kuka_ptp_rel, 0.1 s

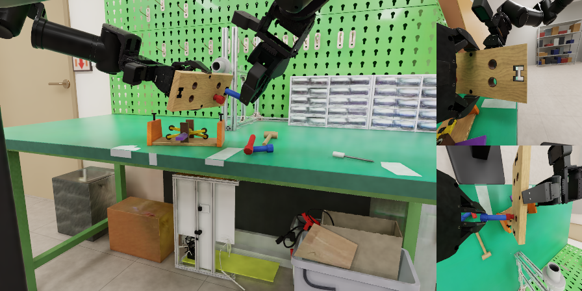R joints -45 -62 62 -113 -29 37 38, 468 -179 145, 27 54 -80, 96 -22 17, 22. L joints -51 35 -78 -82 -46 -35 2, 435 -70 161, 9 -94 -33, 6 34 -94, 96. Camera -280 -426 172, 90 40 -19, 41 -91 0

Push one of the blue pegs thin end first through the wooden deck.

R: PTP_REL {A1 -0.23, A2 0.31, A3 -0.03, A4 -0.18, A5 -0.09, A6 0.70, A7 -0.09}
R: GRIP(0.0)
L: GRIP(54.4)
